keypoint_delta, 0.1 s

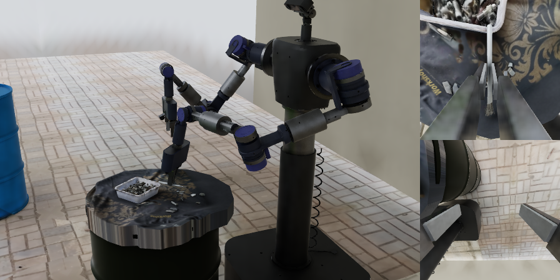R -203 765 2223, 1 100 0, -31 0 95, 90. L -162 817 1733, -18 98 11, 44 -2 90, 7. Camera 889, 0 34 94, 100 0 0

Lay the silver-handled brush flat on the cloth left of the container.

R500500500 L438500409495500497506501508
